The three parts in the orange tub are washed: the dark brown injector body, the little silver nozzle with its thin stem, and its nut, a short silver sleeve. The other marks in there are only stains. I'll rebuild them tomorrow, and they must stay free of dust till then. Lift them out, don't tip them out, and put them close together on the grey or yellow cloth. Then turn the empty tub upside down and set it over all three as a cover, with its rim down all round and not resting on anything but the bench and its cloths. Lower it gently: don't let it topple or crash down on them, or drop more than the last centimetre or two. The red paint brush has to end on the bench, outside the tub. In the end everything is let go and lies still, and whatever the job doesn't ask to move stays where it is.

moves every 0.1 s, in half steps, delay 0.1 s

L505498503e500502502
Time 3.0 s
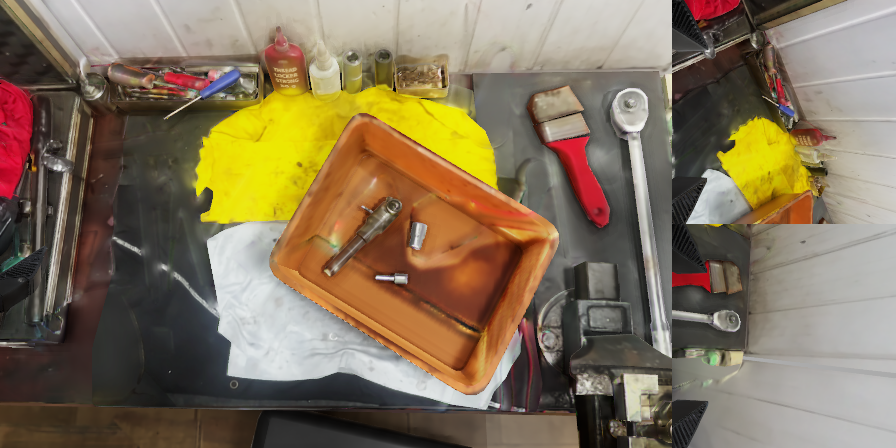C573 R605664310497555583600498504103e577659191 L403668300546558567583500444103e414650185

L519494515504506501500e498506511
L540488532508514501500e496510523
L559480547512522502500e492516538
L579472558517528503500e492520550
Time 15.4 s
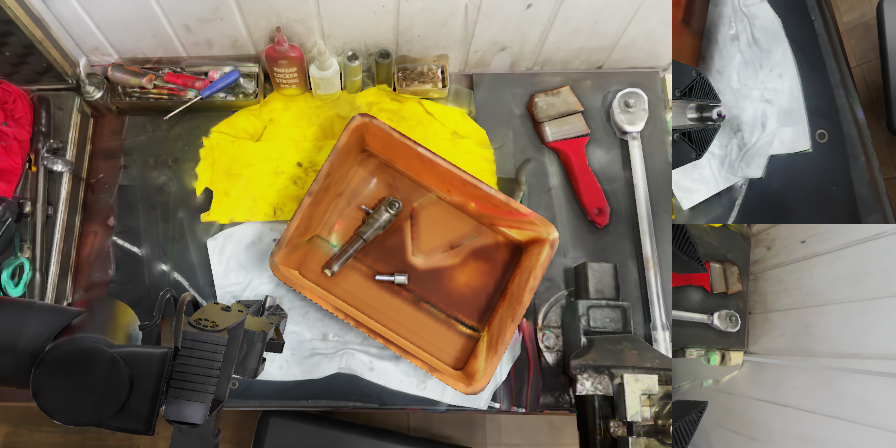C573 R605664310497555583600498504103e577659191 L465711279512592536405501530019e381612258

L497522496
L499512496498500502516
L500506498498498502516
L500502500500500500513
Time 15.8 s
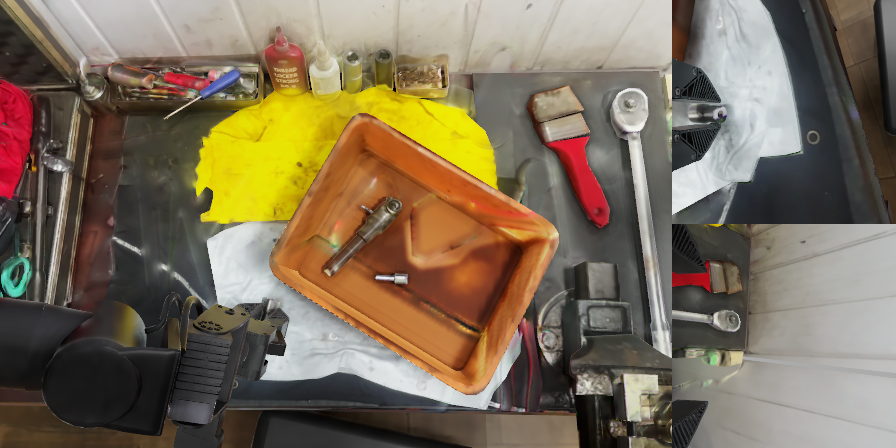C573 R605664310497555583600498504103e577659191 L465714279511593536404500530024e382614259

L498502500500500500506
hold
L498502498
hold
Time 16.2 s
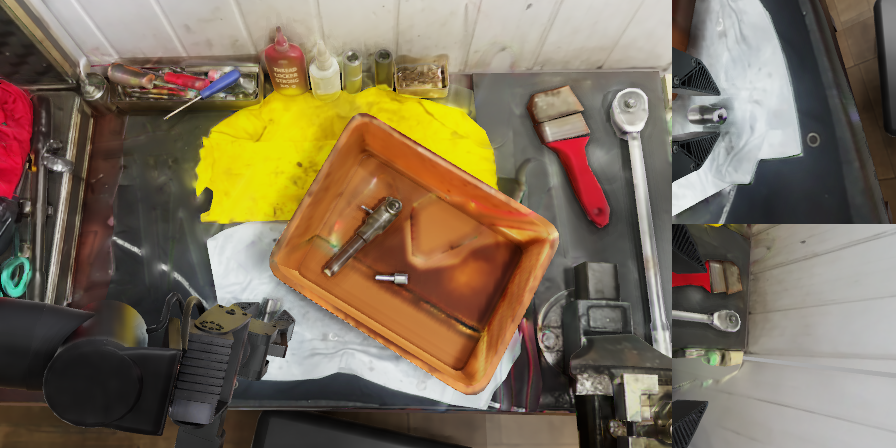C573 R605664310497555583600498504103e577659191 L465714279511593536404500530033e382614259

hold
L498476500
L500450500
L515422516502500498505
L525408526504500497505
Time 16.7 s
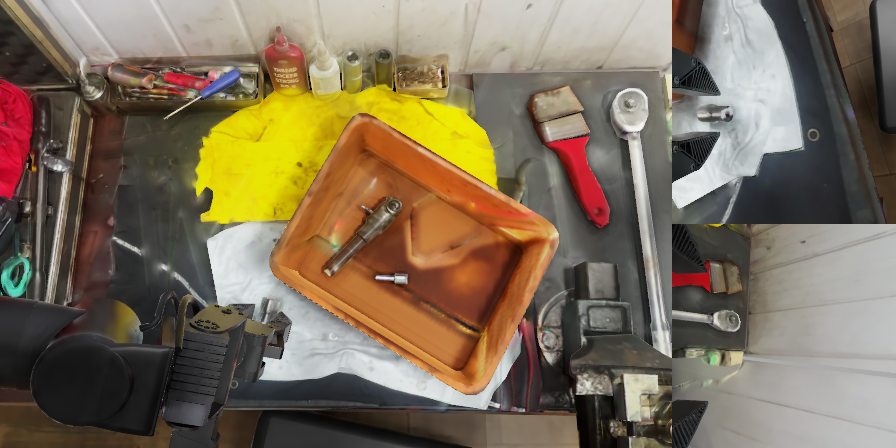C573 R605664310497555583600498504103e577659191 L465708277510593534404500529034e381612259

L542404544506500497512
L553408548504500497510
L553422548506502497512
L545436541506502497508
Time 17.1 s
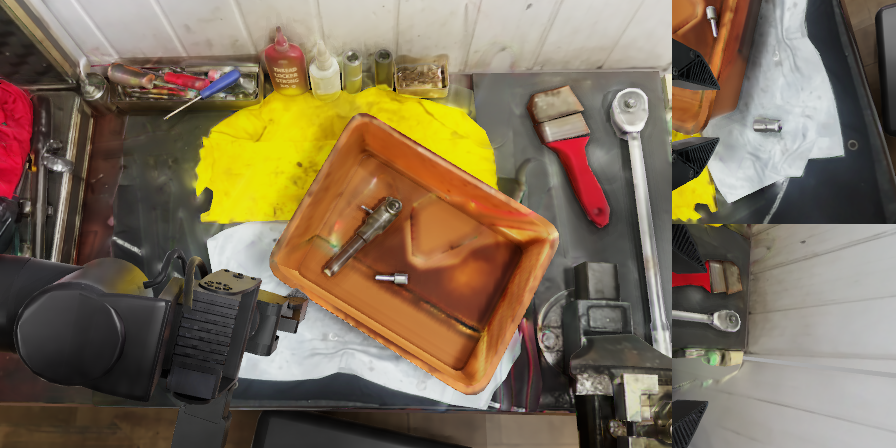C573 R605664310497555583600498504103e577659191 L471692284510594534404500529045e383608263

L526464522504502497505
L512484514
L503496504
L503496504
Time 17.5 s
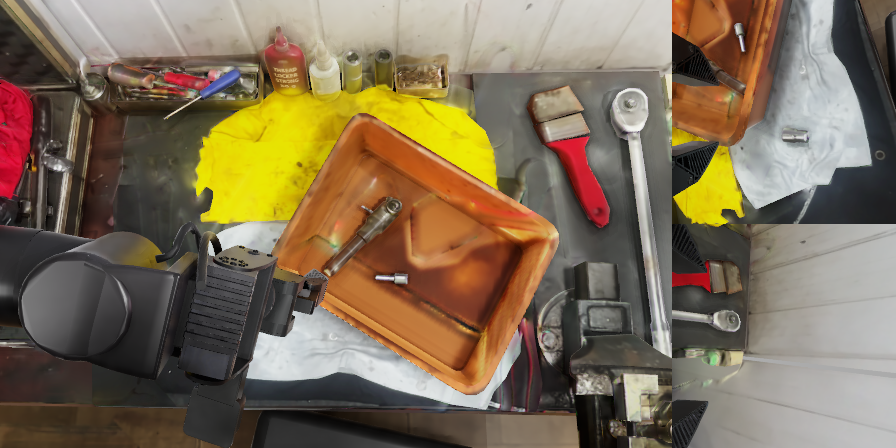C573 R605664310497555583600498504103e577659191 L476686287511593535404500529051e385607267

L503496504
hold
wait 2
L505504505498502500500e507502507
L519518517498512502500e522504523
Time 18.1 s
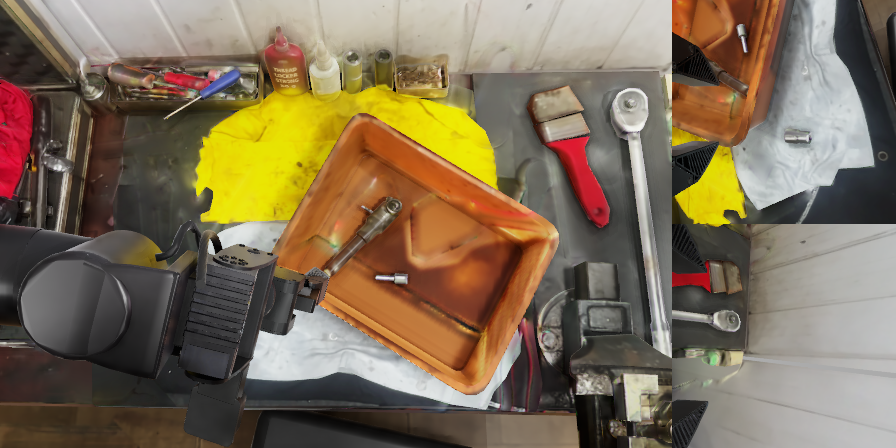C573 R605664310497555583600498504103e577659191 L476685288511593536404500530051e385607267

L541530538497522505500e542506544
L555540548495530505500e560504559
L562538557493536505500e574498565
L560532553489536510500e584490567
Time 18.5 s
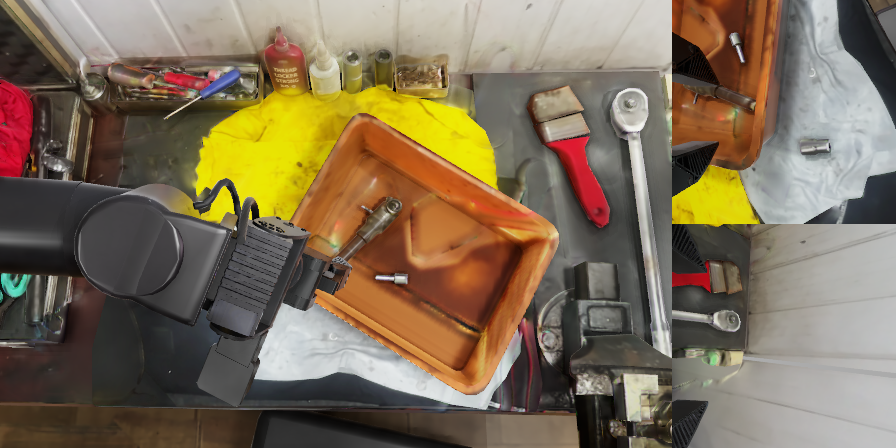C573 R605664310497555583600498504103e577659191 L484692294515595529412500547051e394607276

L559518551489532508500e587484562
L551506540489528508500e580480552
L537500530491522508500e565480538
L526498520494514503500e542486523
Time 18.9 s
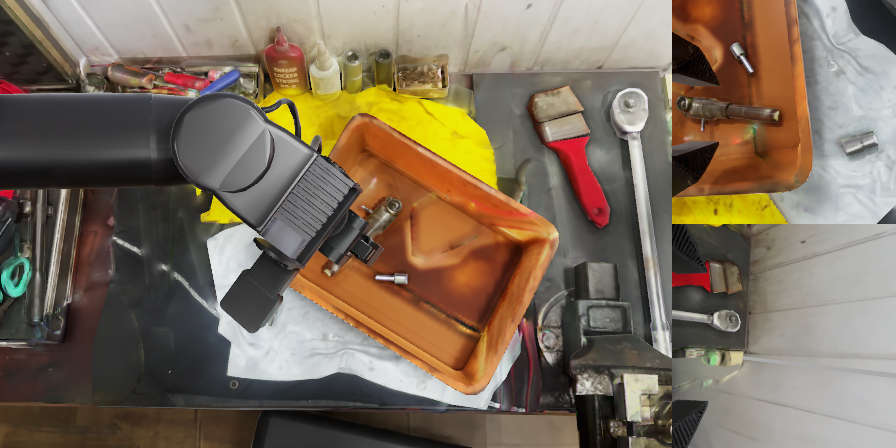C573 R605664310497555583600498504103e577659191 L493696301515597518423500564051e408605286

L510498511e518494509
hold
hold
hold
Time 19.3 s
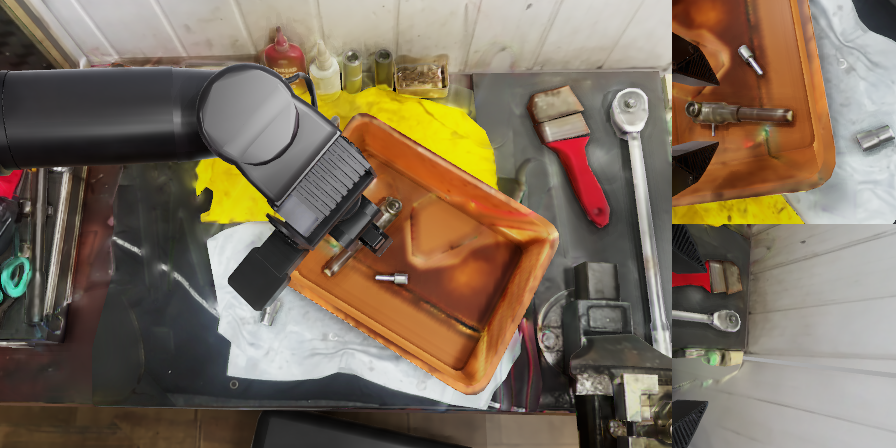C573 R605664310497555583600498504103e577659191 L496695304515598515427501568051e414604289

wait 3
L500514500
L500526502
L502532502
L504532501
L504528501
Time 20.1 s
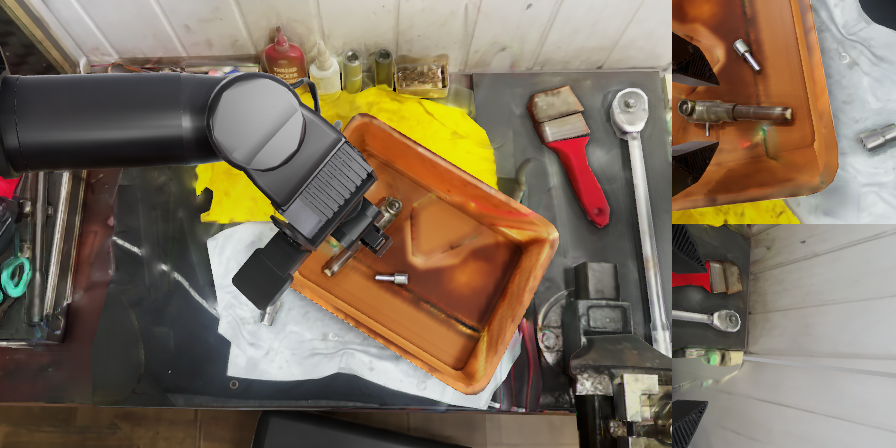C573 R605664310497555583600498504103e577659191 L497700305515598515427500568051e415605289

L502528498
L502530498
L500534498
L500534498
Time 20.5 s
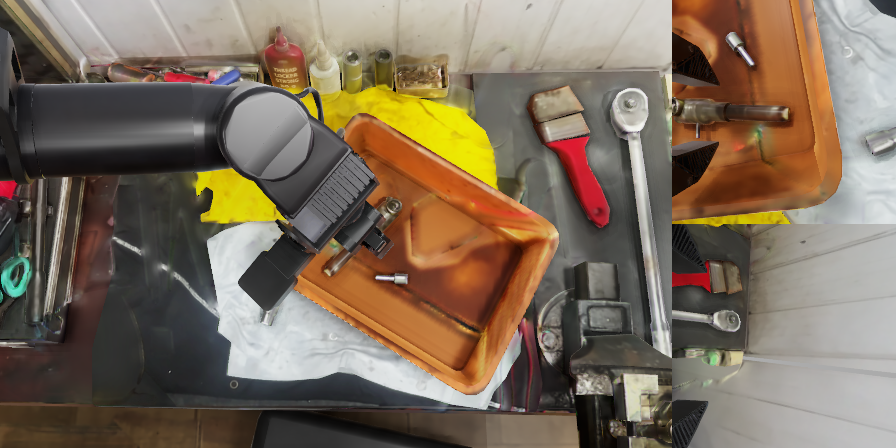C573 R605664310497555583600498504103e577659191 L497705306515598515427500568051e416608289

L501532496
L501522496
L501520496
L502520500
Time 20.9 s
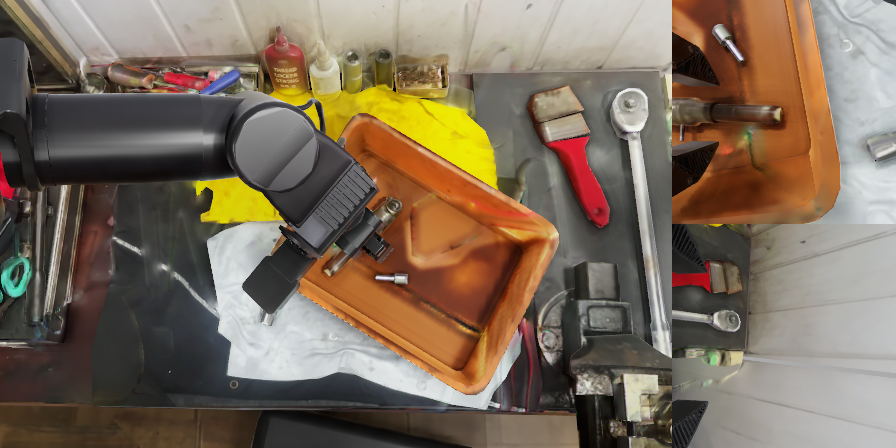C573 R605664310497555583600498504103e577659191 L497710306514598515427500568051e418610289

L499514496500500500460
L499506496500500500460
L502502498500500500466
L500502498500500500484
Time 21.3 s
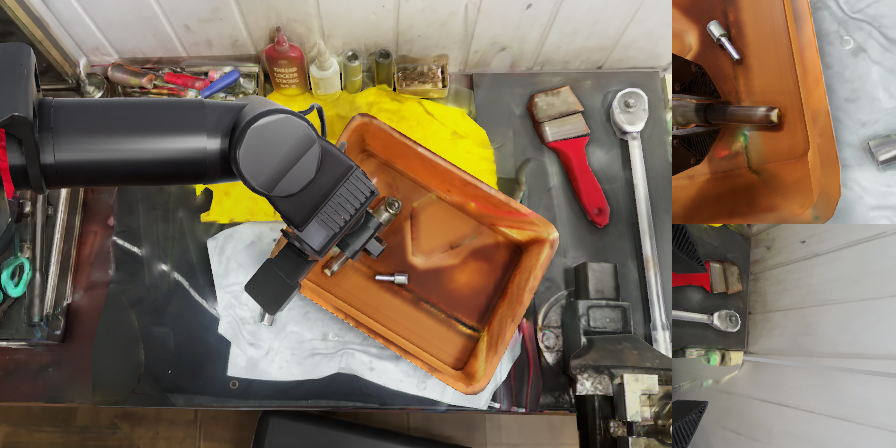C573 R605664310497555583600498504103e577659191 L497712305515598515427500568026e418611289

L500502498500500500484
L500502498500500500484
L500472500
L500440500
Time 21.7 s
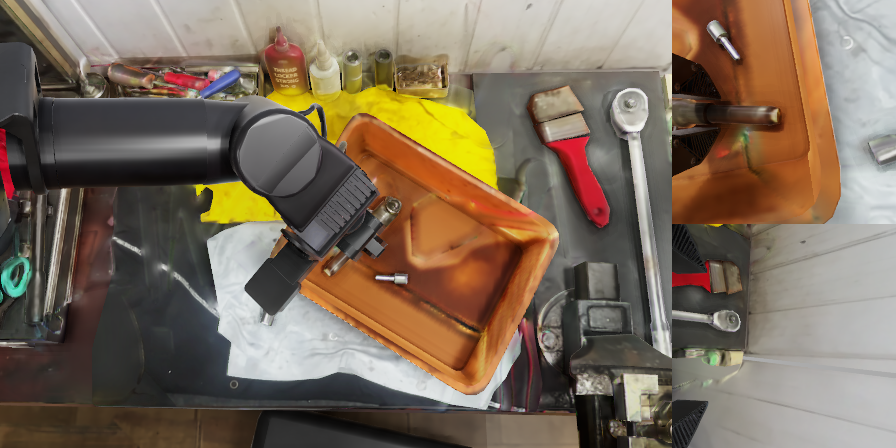C573 R605664310497555583600498504103e577659191 L497712305514598514427500568026e418610289

L496402503
L489382508
L476398502
L466420502
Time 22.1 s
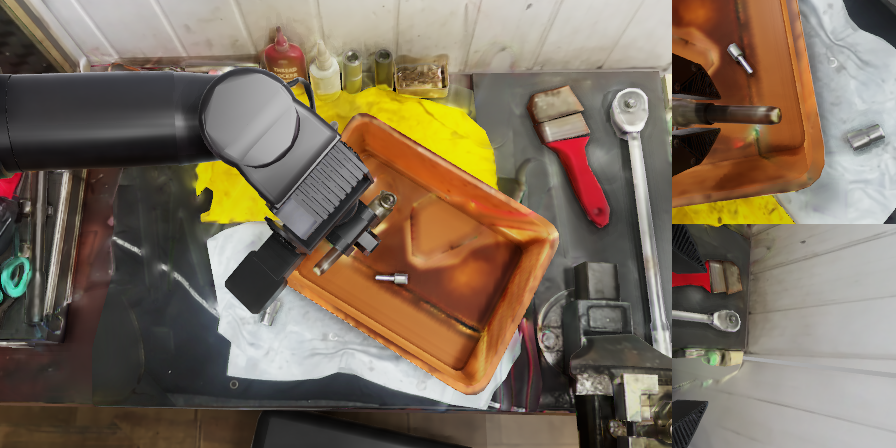C573 R605664310497555583600498504103e577659191 L494695303513598513427501569026e413603289

L478456500
L495480507
L503492506
L503492506
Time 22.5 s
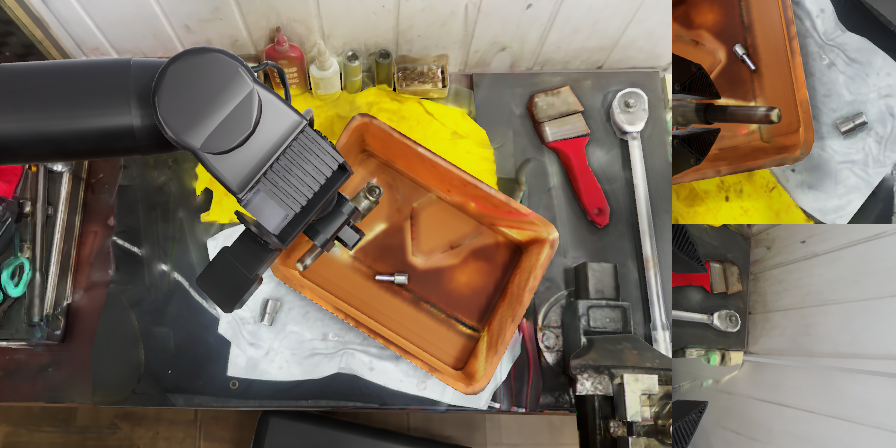C573 R605664310497555583600498504103e577659191 L490688302514598514427500569026e408599287

L505492505
L505492505
L503494504
L500500500500500500489
hold
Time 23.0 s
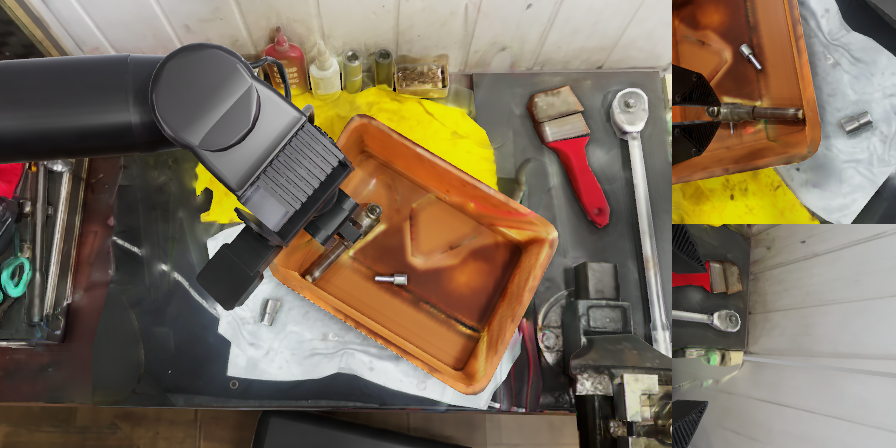C573 R605664310497555583600498504103e577659191 L491687303514598515427500569012e408599287

hold
L500500500
hold
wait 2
L500512500498500502515
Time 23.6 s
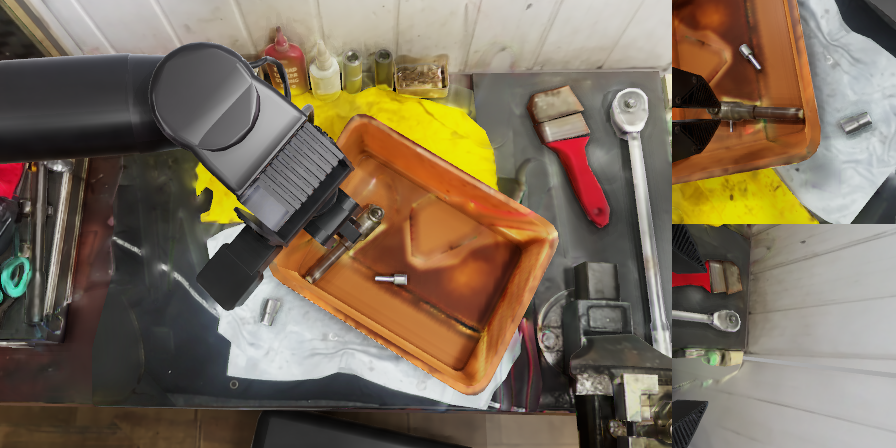C573 R605664310497555583600498504103e577659191 L491687303514598515427500568009e407599287

L502524500495502505515
L502532498493502507512
L502532498493502507505
L501526496493502505500
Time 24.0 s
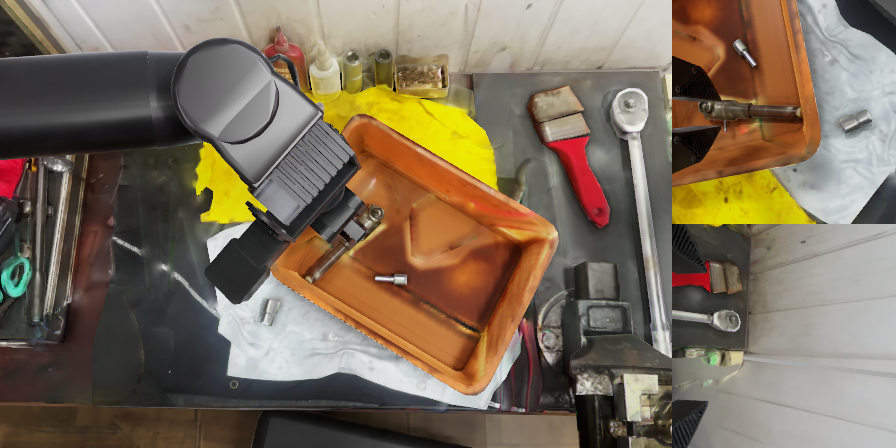C573 R605664310497555583600498504103e577659191 L491691304512599513427500569023e411600288

L502526498493502505524
L504530497493502507524
L503534495493502507518
L503534495493502507507
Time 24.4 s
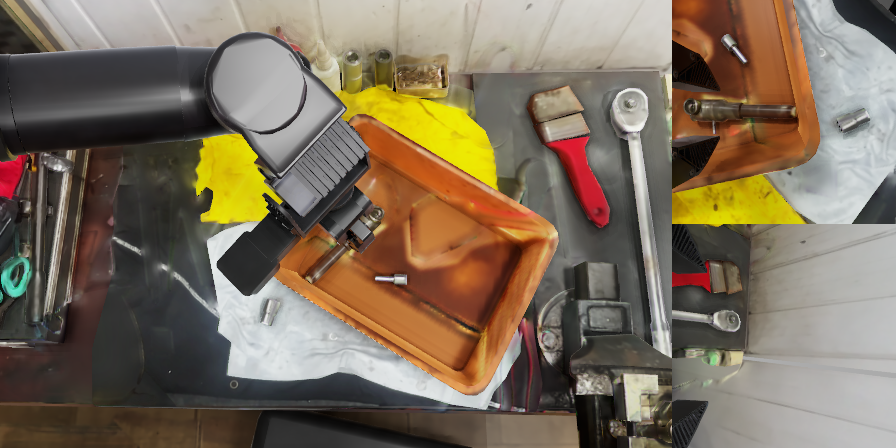C573 R605664310497555583600498504103e577659191 L491697304507599507429500570043e417602290

L502532498493502507500
L502532498493502507500
L502532498493502507500
L501532496495500505500
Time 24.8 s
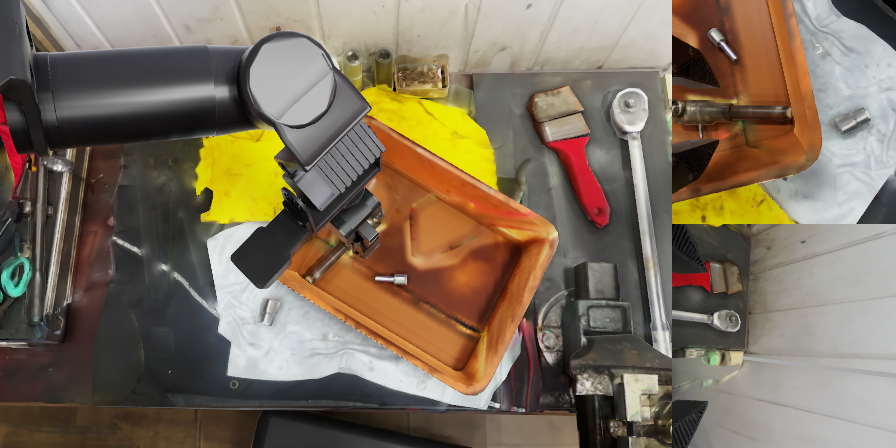C573 R605664310497555583600498504103e577659191 L492703304502600503429500571047e423604292

L501532496
L499534496
L499534496496500501500
L499530496
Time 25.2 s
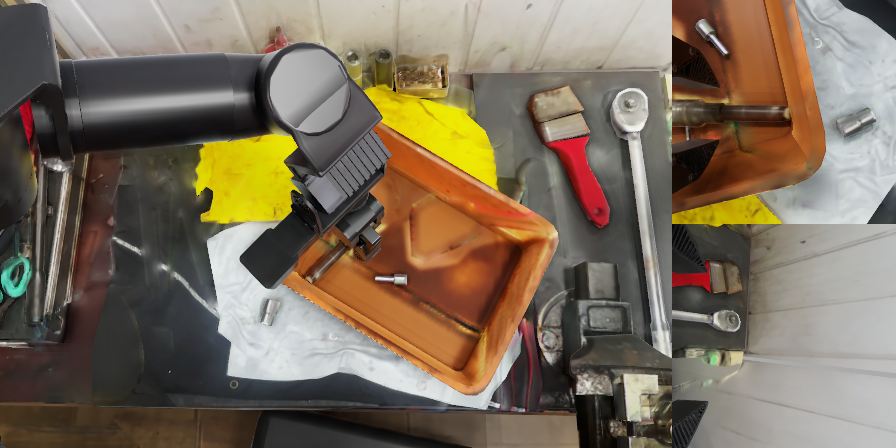C573 R605664310497555583600498504103e577659191 L492709304501600501429500571047e426607292

L499524496
L499522496
L499514496500500502462
L499506496500500502462
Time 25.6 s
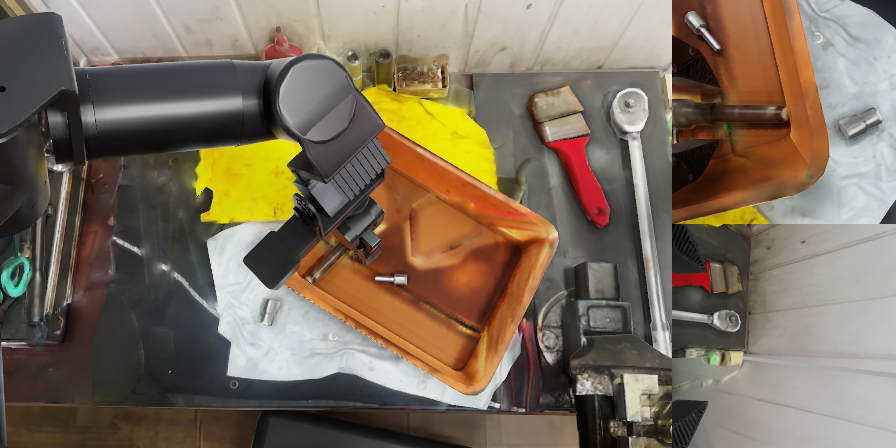C573 R605664310497555583600498504103e577659191 L492713303500600500430500571043e428609292

L501502496500500500470
L502502498500500500481
L502502498498500500481
L500502498498500500481
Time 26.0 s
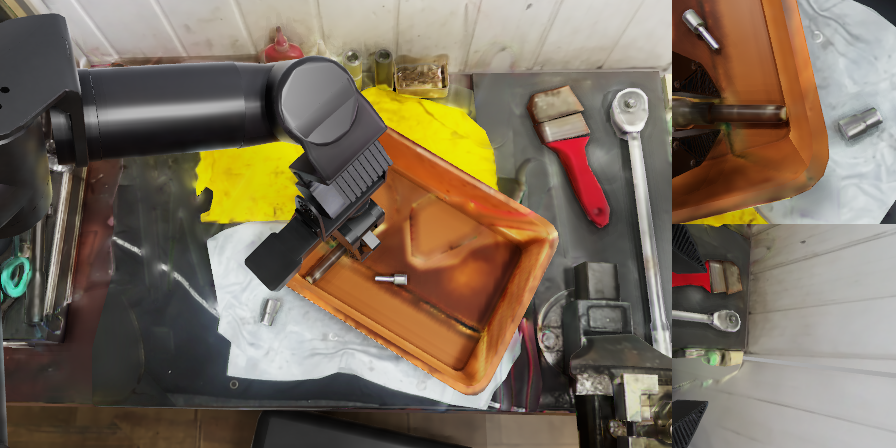C573 R605664310497555583600498504103e577659191 L492713303500600501429500571028e428609292

L500472498
L500442498
L494406501
L487386504
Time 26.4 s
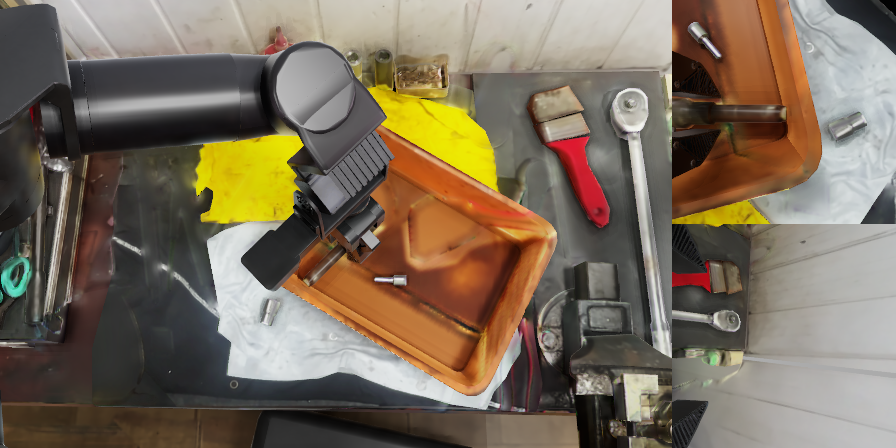C573 R605664310497555583600498504103e577659191 L491706301499600498429500571028e426605292

L474400502
L464424500
L474460500
L493482505
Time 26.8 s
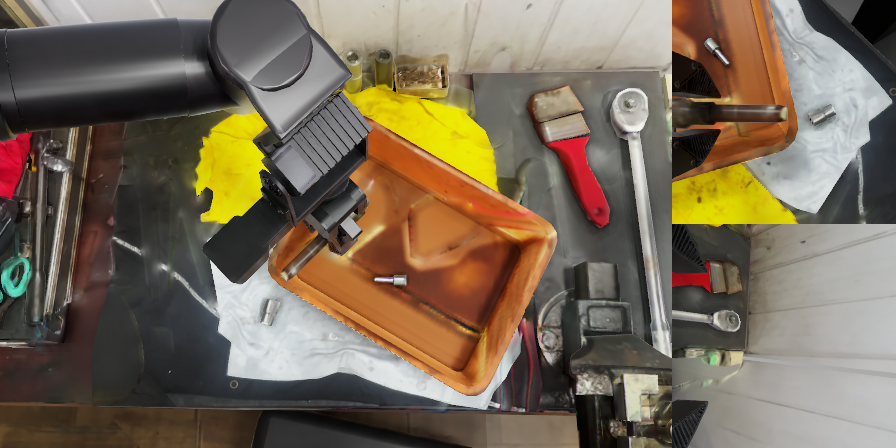C573 R605664310497555583600498504103e577659191 L486690300499600499430500571028e418597292

L501494504
L500494502
L502494502
L503496504
L502496502
hold
